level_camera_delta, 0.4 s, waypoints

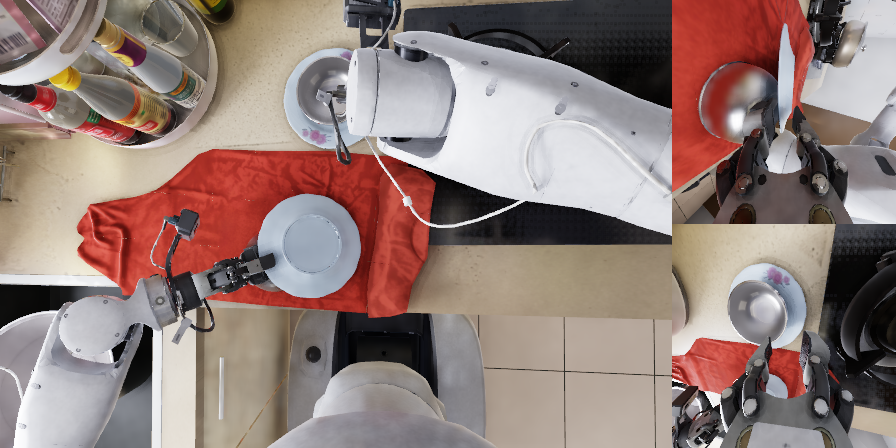R -26 601 206, -18 93 33, 98 19 0, 40. L -192 626 -49, 82 46 33, 43 -89 17, 19. Camera 700, -12 99 2, 99 12 0

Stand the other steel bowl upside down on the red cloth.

R500498503501500500499 L465493487499499500501
